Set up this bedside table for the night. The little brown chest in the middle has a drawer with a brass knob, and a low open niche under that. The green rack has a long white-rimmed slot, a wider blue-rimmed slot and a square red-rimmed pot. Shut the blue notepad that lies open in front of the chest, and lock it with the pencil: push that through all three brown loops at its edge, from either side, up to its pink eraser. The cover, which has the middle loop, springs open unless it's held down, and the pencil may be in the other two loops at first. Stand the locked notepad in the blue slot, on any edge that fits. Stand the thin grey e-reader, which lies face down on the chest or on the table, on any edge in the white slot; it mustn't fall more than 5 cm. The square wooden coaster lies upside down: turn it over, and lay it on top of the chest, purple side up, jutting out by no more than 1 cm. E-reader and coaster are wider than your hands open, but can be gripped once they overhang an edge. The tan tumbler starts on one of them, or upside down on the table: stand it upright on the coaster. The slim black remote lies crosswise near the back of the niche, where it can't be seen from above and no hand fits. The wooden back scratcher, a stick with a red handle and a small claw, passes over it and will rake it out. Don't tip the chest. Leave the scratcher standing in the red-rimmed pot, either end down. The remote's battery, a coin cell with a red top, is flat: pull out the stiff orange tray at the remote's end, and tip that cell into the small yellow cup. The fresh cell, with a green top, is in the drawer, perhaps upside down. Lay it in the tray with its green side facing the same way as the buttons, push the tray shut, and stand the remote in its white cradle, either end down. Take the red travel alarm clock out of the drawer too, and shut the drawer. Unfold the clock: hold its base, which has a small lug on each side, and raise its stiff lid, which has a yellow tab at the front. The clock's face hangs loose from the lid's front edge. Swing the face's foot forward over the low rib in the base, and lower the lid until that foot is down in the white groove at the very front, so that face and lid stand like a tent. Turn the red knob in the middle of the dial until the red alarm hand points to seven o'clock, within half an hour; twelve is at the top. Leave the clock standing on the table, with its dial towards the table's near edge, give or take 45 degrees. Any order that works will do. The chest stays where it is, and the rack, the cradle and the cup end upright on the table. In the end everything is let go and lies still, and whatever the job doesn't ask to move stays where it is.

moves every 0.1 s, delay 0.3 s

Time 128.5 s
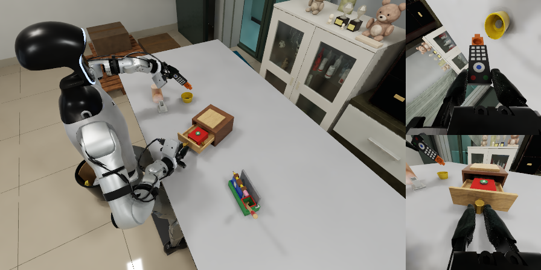C548 R487666388549521585587498450015e460635306 L473643478572557540432570523038e396614439

R499500500500500500514
R499500500500500500514
R500501500500500501511
R500504499
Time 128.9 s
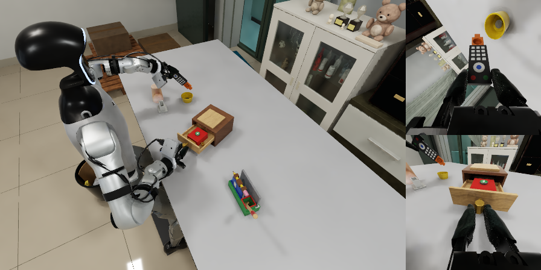C548 R487666388549521584587497450015e459635306 L473643478572557540432570523038e396614439

R500504499
R501503499
R501503499
R501502499
hold
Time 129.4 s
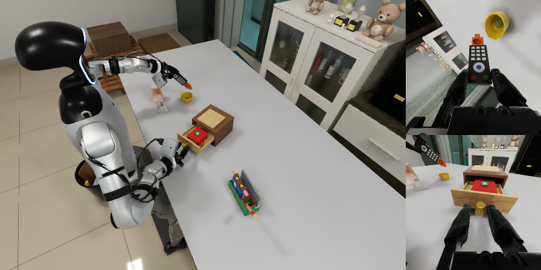C548 R486665389549520585587497451027e459635306 L473643478572557540432570523038e396614439

hold
hold
R495494492
R490488484
